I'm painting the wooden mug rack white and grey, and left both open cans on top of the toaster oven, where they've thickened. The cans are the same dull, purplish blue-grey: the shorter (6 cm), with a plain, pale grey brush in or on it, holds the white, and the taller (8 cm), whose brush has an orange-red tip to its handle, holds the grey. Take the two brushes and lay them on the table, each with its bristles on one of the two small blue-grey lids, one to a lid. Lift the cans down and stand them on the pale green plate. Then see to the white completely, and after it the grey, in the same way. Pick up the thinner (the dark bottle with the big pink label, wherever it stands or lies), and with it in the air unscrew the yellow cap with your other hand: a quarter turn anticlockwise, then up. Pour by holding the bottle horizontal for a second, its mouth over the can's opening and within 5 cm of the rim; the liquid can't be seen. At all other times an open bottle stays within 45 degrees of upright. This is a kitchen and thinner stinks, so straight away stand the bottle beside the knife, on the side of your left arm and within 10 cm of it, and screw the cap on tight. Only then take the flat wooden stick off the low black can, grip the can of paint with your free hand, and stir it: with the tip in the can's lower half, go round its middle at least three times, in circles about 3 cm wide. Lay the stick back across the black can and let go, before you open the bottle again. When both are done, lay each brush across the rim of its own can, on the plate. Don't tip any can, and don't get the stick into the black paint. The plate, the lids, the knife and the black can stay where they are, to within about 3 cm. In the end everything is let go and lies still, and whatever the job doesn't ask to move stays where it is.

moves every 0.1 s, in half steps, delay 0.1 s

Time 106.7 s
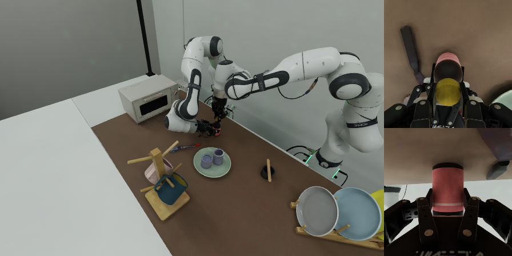C541 R544684461585543531466499594050e520578522 L541666459499600501546501411032e649571411

R499502502497500498534 L504502501500498500524
R499502502497500498534 L504502501500498500524
R499502502497498498534 L504502501500498500524
R500498500497498498526 L496496502502496501516
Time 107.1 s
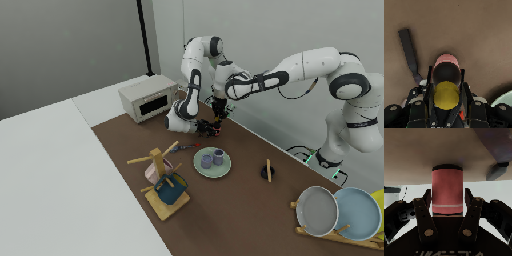C541 R543685461585543531466499594064e520578522 L543667459500600500545500411046e649571411

R499490494497498498514 L489486502502496504500
R500488490 L484480501501496506500
R500488490 L486480502501496506500
R500488490 L489484502501496506500
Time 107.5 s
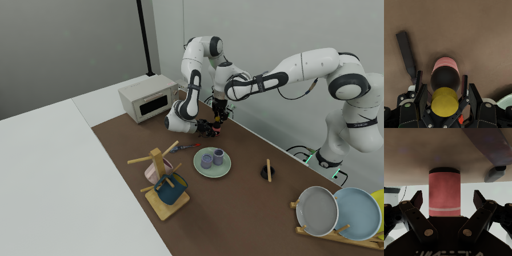C541 R543686462585543531466500594084e520578522 L543667459501600500545500410055e649571411

R500490490 L494490501
R500490493 L497494500
R501492496
R503494500
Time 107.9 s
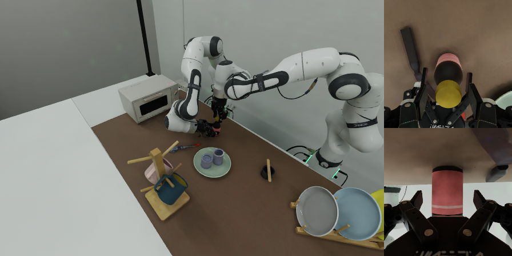C541 R543685461585543531465501594084e520578522 L541666459499600501546501411055e649571411

hold
L504502498
L504502498
R483492493 L504482498
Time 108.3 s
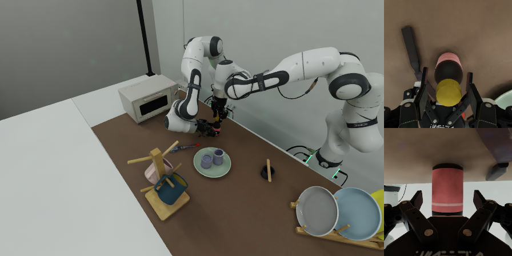C541 R543685461585543531465501594084e520578522 L541665459499600501546501411055e650571411

R463482486 L504460498
R432470468502504501500 L516444482502480497500
R405462454502508501500 L526436464506460492500
R402474407504528505500 L540458445512436487500
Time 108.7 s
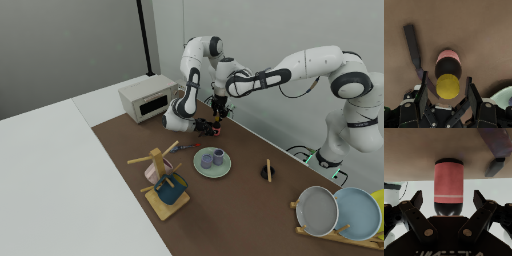C541 R539681459585543530465502594084e520579522 L541661458498600500550502414055e652570411

R408490367506548509500 L548482431514422483500
R423504333506564509500 L555508421517412480500
R434514314506574509500 L560522420517408480500
R439518311505578511500 L561524423517408480500
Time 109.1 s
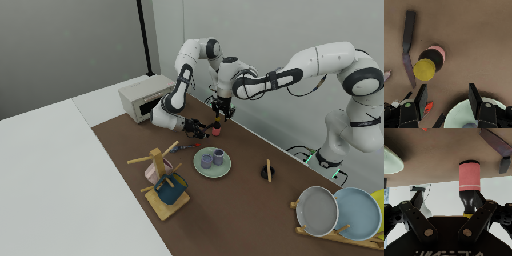C541 R526676441587548511487501599084e517581521 L546658448503600507580502440055e657566409

R441518312506578512500 L558520426516406482500
R447516331506570512500 L557518428516406482500
R452514347506564509500 L554516428514406481500
R463514380505550506500 L554516428514408478500
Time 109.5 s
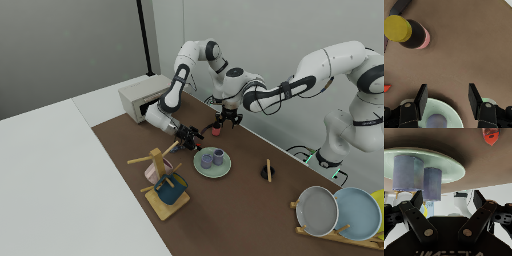C541 R518676415582553479524501597084e516583519 L554661435507598516599495484055e663563407

R469516406505540506500 L553516430514408478500
R476518441505526504500 L551516433513408475500
R480518463504518501500 L551516433513408472500
R485516477503512500500 L550514435512410469500
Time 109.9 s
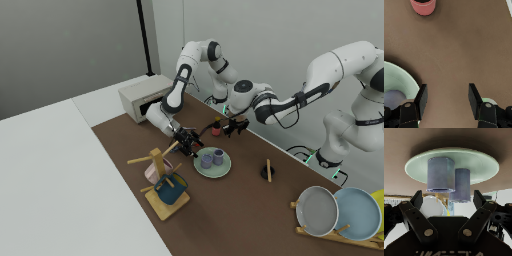C541 R516676403576556467540501592084e518584518 L561665423509596525593483532055e669561406

R486516482501510498500 L550514435513410468500
R487516483501508498500 L551512436513412465500
R488516482501508498500 L553510437513412462500
R491516486501506498500 L552508439512414459500
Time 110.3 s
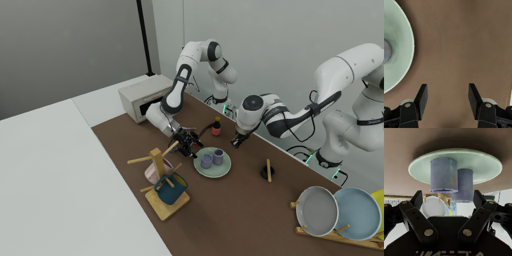C541 R515676403575556465542500591084e518584517 L568668410511594533565468569055e671561404

R494512488 L551508440513414458500
R497506493 L549508442513416455500
L548508441513418455500
R500496500 L545510441512418452500
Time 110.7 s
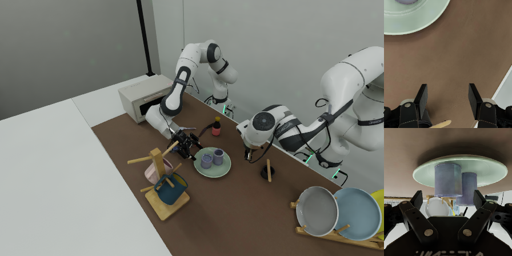C541 R514679401575556464544500590084e517586516 L575671398513590541520457588055e672561401

R502494501 L541512440512420449500
R500496503 L538516441511420447500
R502498504 L533520440513422445500
R502498504 L529520439511422444500
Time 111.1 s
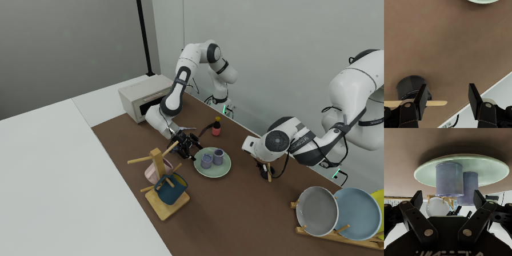C541 R514678400575556464544500590084e517586516 L584673387516586548470458586055e672561398

R502498504 L524518436512424442500
R502498504 L521516434512424442500
R502498504 L520516431512424442500
R502498504 L519516432512428442500
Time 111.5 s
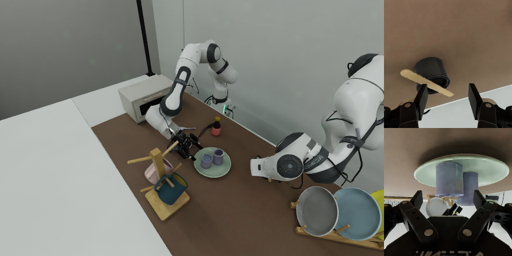C541 R514678400575556464544500590084e517586516 L592676376518581556428472564055e669563392

R502498504 L520516435511430444500
R502498504 L510512448511444454500
R502498504 L503510462511456464500
R502498504 L491504481511472478500
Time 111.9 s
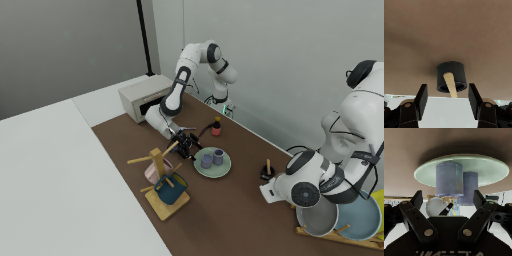C541 R514678400575556464544500590084e517586516 L598679366518575563406494534055e666566386

R502498504 L484500496509486487500
R502498504 L480496503509494494500
R502498504 L481494506510498497500
R502498504 L481494506508498499500
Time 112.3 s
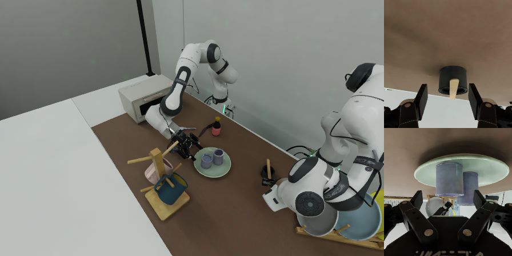C541 R514678400575556464544500590084e517586516 L598680363518574565403500526055e665567384

R502500504 L483496507510500500500
R502500504 L485498504508500499500
R502500504 L489502502506500499500
R502500504 L493504500
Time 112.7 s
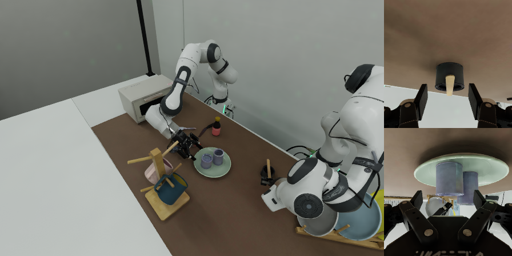C541 R514678400575556464544500590084e517585516 L597679364518572567403500525055e664568383

hold
hold
L502496501
L503496502
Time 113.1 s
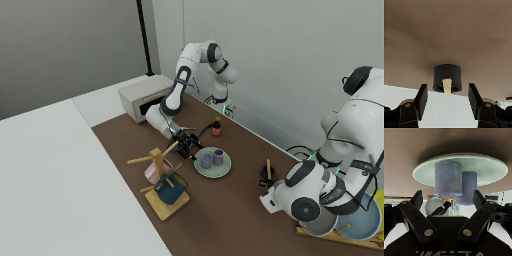C541 R514678401575556464544500590084e517585516 L596679364518571568403500525055e663569382

L503496502
L503496502
L503496502
L504496501
L504496501
L504496501
L503498502
L505498504
L505500504
L505502504
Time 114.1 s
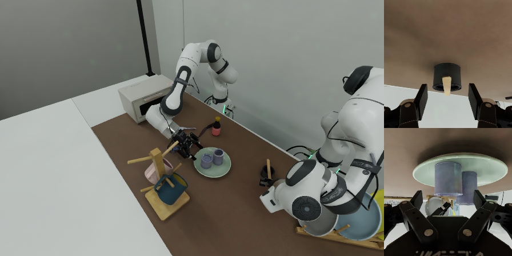C541 R514678401575556464544500590084e517585516 L596679364518571568403500525055e663569382

L503502502
hold
hold
hold
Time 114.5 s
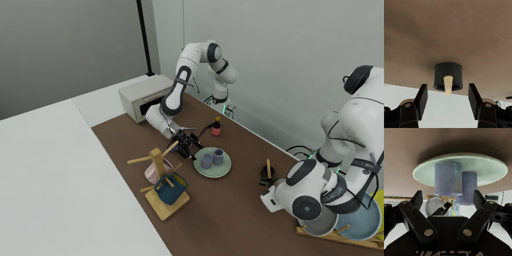C541 R514678401575556464544500590084e517585516 L596679364518571568403500525055e663568382

hold
L501512508500500500486
L503522520500502500486
L506532529500502500488
L505536534
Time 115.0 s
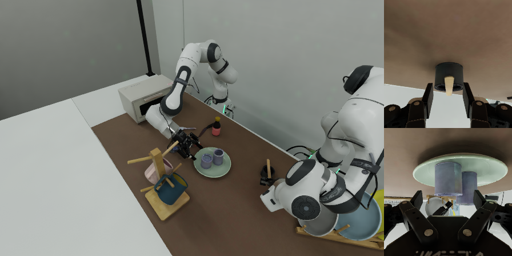C541 R514678401575556464544500590084e517585516 L597680366519570569403501526041e663568382

L503534530
L502528524
L499518514
L497508508
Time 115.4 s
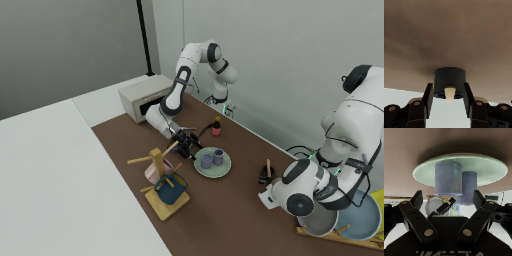C541 R514678401575556464544500590084e517585516 L598684370520570569403502526041e663568383

L493504503
L493502500
L493502500
L493504500
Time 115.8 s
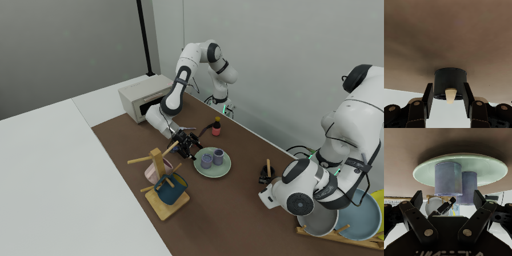C541 R514678401575556464544500590084e517585516 L599685370520570569403501526041e663568384

L494504501
L496502502
hold
hold
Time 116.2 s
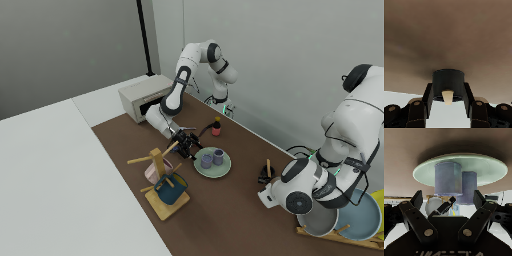C541 R514678401575556464544500590084e517585516 L598685371519571568404500526041e663568384

hold
hold
hold
hold
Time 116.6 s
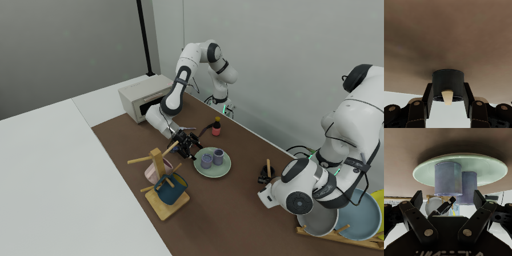C541 R514678401575556464544500590084e517585516 L598685371519571568404500526041e663568384

hold
hold
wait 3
L500500500500500500460
L500500500500500500460
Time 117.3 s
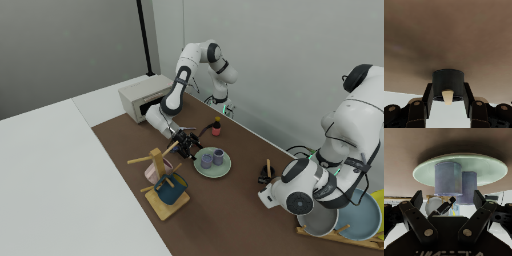C541 R514678401575556464544500590084e517585516 L598685371519571568403500526040e663568383

L500500500500500500461
L500500500500500500478
L500500500500500500486
L500500500500500500486
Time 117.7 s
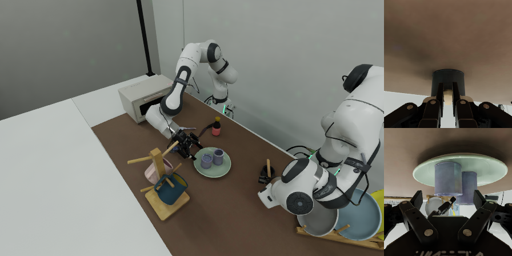C541 R514678401575556464544500590084e517585516 L598685371518571568403500526014e663568384

L500500500500500500486
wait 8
L500480500
L500460500
L489424505493500503490
L480394508488500503490
L451370517471502509490
L427356526457502511490
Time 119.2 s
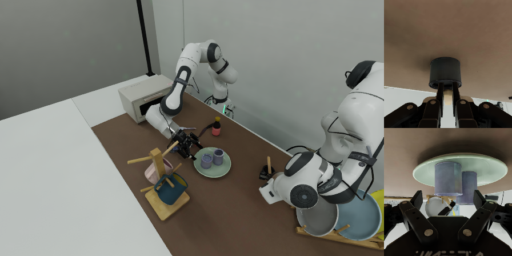C541 R514678401575556464544500590084e517585516 L595677371516574566404497527014e667565388

L405354535443506513490
L395362536432506515490
L386378531426508518490
L379390528422506520490
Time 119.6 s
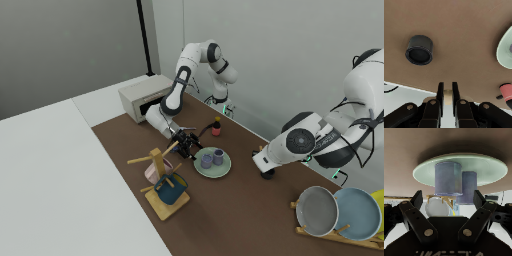C541 R514678401575556464544500590084e517585516 L581655377509589546405494529014e677560399

L367408527418506522490
L354420528415506525490
R516514492 L342442531411508527490
R532524483502500501500 L329458535409508530490
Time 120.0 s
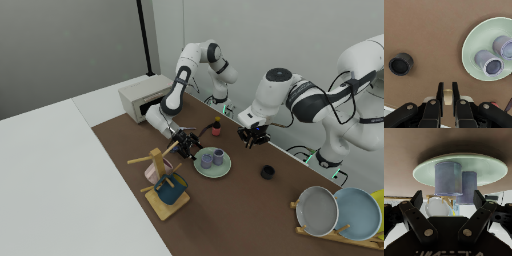C541 R514678401575556464544500590084e517585516 L563640384497600505407495535014e681558407

R546538477 L323486537411508532490
R557552469 L313510540412508533490
R551552470 L324534536425506529490
R542548473 L336546532437506526490
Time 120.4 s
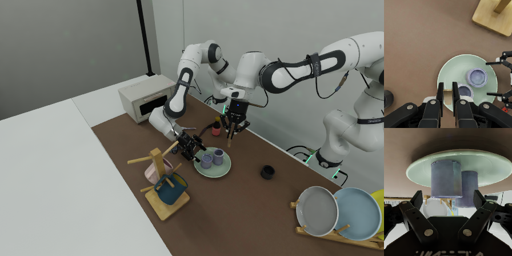C541 R520681399576555465542499591084e518586515 L542636391480589458409499542014e674560409

R523534482 L364544521453504520490
R508522486 L391534508464502516490
R500514490 L426514493476498510490
R497510490 L451496487484496508490
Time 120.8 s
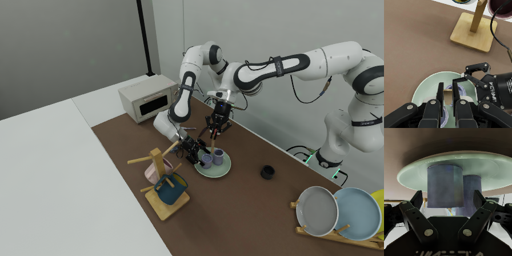C541 R525685397576556466542499591084e519587513 L527644396471575441411501546014e660565408

R497510490 L466486483488494506490
R496510492 L473482483490494507490
R499510494 L475484484491496506490
R501510496 L476488485491496506490
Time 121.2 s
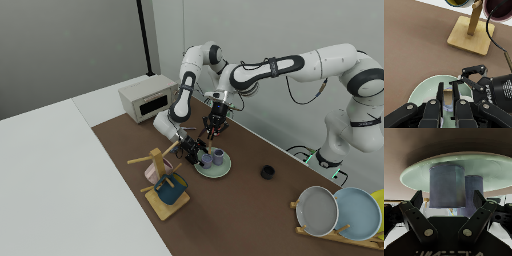C541 R524685396575556465543499590084e519587513 L524644396470573439411501545014e656567408

R502508497 L480494490492496504490
R501506498 L484502496
L488506499
L493504500
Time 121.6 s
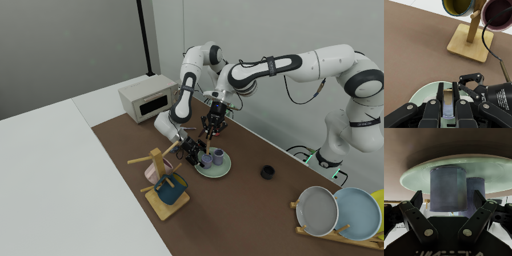C541 R525686396574556464544499590084e519588512 L522643395470570436410501544014e655568408

hold
L502496497
L504494498
L506496499
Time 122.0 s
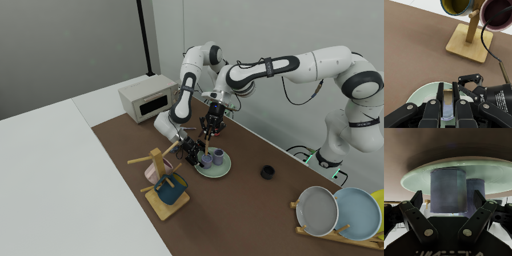C541 R524686396574557464544499590084e519588512 L520643395470570436410501543014e653569408

L506496499
L506498499
L506498499
L506498499
L506498499
R500496500501500498460 L507506500
R500496500501500498460 L507514500
R500496500501500498460 L507534500
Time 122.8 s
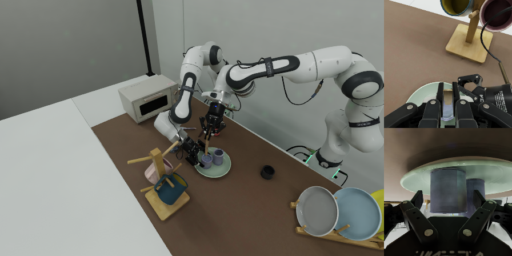C541 R524686396574557464544499590074e519588512 L520643395470570436410501543014e653569408

R500496500501500498460 L507550500
R502498501501500498460 L504568501
R503496500501500498460 L499582502
R503498500501500498460 L492582504
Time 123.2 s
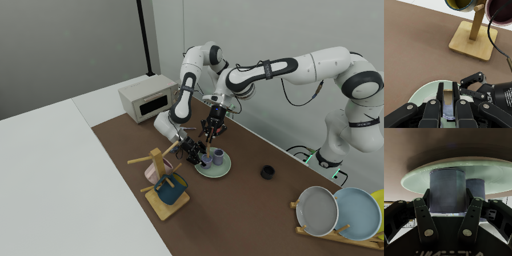C541 R524686396574557464544499590057e519588512 L523648394471570434410503543014e653569408

R502500501 L489578505505502504490
L485558494505502504490
L483538483
L500522480
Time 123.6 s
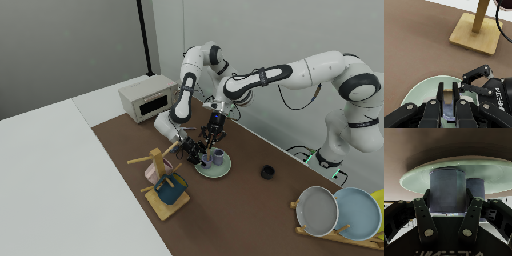C541 R524686396575556464544499590057e519588512 L523657393471570434410503543014e651570407

L518514481
L526512499
L531510515
L517506532
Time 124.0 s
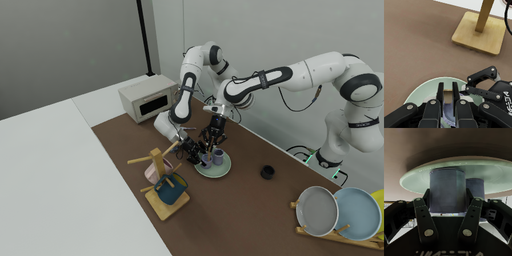C541 R524686396575556464544499590057e519588512 L524659391471570435410503543014e651570406

L504504542
L482506546
L464506543
L450506528
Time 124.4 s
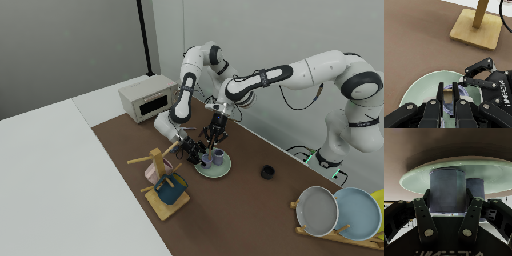C541 R524686396575556464544499590057e519588512 L525659396469570435410502545014e652569407

L438510514
L443514493
L452516478
L475514467
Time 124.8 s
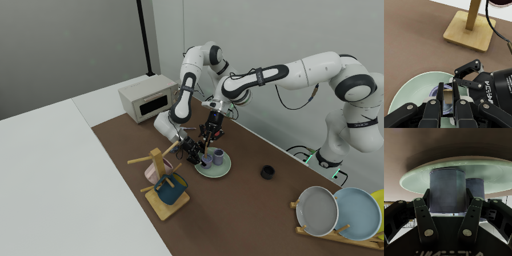C541 R524686396575556464544499590057e519588512 L520658397469570435410500544014e649571408

L496510458
L516506460
L533506467
L545506486503506500490
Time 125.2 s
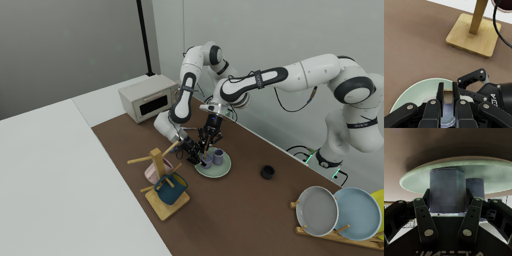C541 R524686396575556464544499590057e519588512 L520659392471570434409501542014e648572407

L550504502503506500490
L542502520
L529502535
L504506545
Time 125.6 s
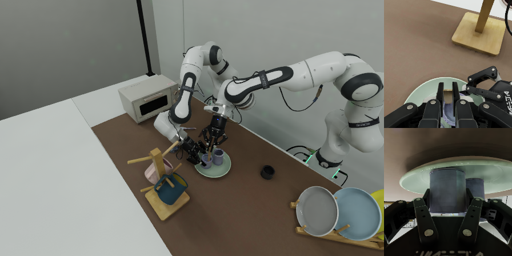C541 R524686396575556464544499590058e519588512 L525659391470569435410502544014e652570407

L485510548
L465510541
L449512533
L442514515
